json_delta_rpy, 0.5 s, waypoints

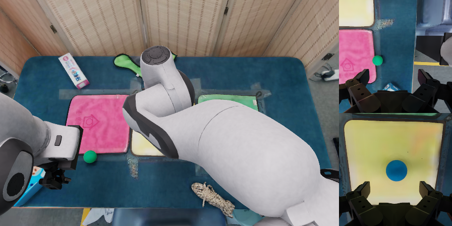R 548 17 137, 0 0 -100, -100 -5 0, 85. L 321 252 291, -5 0 -100, -100 -2 5, 85. Camera 226 -26 863, 40 2 -92, 3 -100 -1

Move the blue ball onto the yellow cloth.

{"right": {"position": {"x": -0.7, "y": -0.7, "z": 0.9}, "rotation": {"roll": -0.1, "pitch": -0.1, "yaw": 0.0}}}
